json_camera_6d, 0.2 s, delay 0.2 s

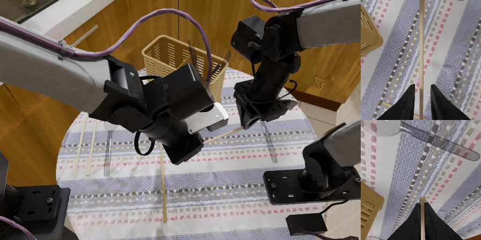R 151 9 593, -15 66 74, 44 71 -55, 4. L 28 54 550, 44 35 83, 44 73 -53, 19. Camera 553, 0 -59 -80
{"right": {"position": [0.151, 0.009, 0.593], "rotation": [0.886, -0.243, 0.395, 0.439, 0.714, -0.546], "gripper": 0.004}, "left": {"position": [0.028, 0.054, 0.550], "rotation": [0.787, -0.595, -0.164, 0.437, 0.726, -0.531], "gripper": 0.019}}

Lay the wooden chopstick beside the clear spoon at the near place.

{"right": {"position": [0.152, 0.007, 0.593], "rotation": [0.885, -0.246, 0.395, 0.441, 0.714, -0.543], "gripper": 0.000}, "left": {"position": [0.021, 0.050, 0.536], "rotation": [0.787, -0.600, -0.147, 0.450, 0.720, -0.528], "gripper": 0.021}}
